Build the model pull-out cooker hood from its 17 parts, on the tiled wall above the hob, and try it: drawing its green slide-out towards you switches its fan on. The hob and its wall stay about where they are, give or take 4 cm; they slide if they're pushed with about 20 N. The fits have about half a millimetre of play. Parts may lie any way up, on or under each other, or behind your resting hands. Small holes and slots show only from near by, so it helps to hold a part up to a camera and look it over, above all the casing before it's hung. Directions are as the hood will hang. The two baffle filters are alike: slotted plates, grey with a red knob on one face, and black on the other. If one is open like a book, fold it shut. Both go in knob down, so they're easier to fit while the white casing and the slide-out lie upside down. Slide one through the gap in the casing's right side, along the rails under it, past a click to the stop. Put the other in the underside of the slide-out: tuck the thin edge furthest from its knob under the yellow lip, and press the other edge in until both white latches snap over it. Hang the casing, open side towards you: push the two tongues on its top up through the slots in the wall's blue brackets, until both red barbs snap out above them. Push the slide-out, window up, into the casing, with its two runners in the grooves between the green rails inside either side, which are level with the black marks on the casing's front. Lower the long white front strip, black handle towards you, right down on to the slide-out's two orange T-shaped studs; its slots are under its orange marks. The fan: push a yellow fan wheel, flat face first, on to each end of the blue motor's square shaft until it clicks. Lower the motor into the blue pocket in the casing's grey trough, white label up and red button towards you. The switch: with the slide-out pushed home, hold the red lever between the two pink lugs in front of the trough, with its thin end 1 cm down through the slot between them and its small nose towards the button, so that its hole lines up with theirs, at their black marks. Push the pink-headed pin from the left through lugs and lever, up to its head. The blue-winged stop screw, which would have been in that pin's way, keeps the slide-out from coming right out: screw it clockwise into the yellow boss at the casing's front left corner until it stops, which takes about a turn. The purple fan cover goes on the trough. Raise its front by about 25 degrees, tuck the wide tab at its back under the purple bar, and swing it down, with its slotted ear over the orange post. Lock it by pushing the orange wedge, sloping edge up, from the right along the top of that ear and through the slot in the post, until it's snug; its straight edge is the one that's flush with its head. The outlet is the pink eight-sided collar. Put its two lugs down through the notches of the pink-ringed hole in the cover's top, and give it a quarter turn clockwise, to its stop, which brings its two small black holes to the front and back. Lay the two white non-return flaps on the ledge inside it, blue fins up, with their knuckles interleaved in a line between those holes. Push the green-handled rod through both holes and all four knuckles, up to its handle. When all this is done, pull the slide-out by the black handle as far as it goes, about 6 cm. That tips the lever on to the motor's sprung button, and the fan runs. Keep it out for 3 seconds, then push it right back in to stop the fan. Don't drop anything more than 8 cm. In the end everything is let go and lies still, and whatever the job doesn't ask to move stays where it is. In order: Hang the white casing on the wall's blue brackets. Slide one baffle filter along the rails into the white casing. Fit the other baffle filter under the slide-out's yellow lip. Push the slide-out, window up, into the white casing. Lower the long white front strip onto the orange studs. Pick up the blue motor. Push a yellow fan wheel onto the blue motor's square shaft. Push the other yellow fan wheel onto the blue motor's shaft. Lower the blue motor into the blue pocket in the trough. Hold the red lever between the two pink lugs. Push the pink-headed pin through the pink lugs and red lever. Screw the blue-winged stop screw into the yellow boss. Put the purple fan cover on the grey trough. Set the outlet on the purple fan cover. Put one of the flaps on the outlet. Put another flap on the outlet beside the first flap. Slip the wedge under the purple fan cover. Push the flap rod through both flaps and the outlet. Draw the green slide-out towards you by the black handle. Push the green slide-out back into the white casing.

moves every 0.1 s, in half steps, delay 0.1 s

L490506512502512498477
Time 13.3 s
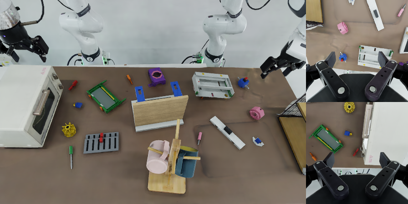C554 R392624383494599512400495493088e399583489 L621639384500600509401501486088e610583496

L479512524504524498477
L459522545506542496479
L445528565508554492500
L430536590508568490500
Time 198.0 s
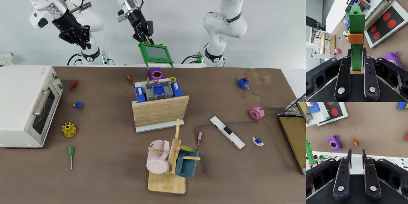C554 R431632413527595515404526508022e399582520 L499656449549550429439578513024e578589497

R391538465469472541500 L471604535472528419490
R409534474473478533500 L480580522472526423490
R420528482475482529500 L486558510472524427490
R436520491482490522500 L496526480475518439490
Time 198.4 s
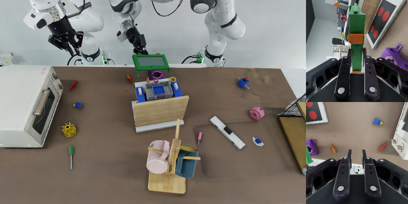C554 R420637409508599508401509490022e399582521 L494677455549523416473596510024e558604488

R450512495484498516500 L507502456479512450490
R458508495488502510500 L517474440485506464490
R460508493488502508500 L526458433489502476490
R460508491490502508500 L523450453490502484490
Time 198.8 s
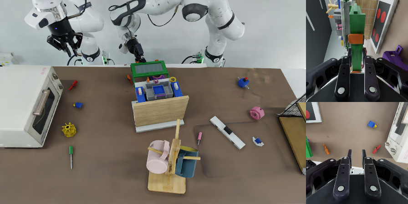C554 R418638409504600505401504485022e399582524 L492686449546508412493600505024e550613486

R460508491490504508500 L521450472492502486490
R468506495492504506500 L516452486492504488490
R480504498494502504500 L514450492492504488490
R492500500 L514450494492506488490
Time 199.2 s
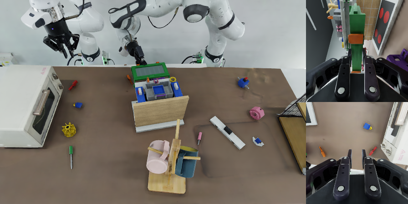C554 R414639408501600501401501486022e399583525 L493686445548507412494600505024e551613485

L514452494492506488490
L516454494492504490490
L514460496492502492490
L510470496494500496490
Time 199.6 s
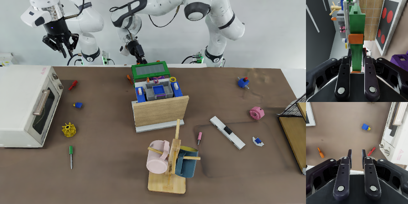C554 R413639408500600499401500486022e400583527 L494682445546504411498600503024e552611486

L504484498
hold
L498506502
L498508502
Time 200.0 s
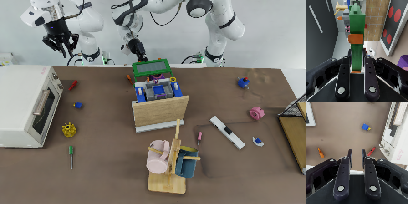C554 R413639408500600499401500486022e400583527 L495679444545501411499600501024e554608487

L496508504
L496508504
L496508504
L496508504
L496508502
L498508502
L498508500
L498506500
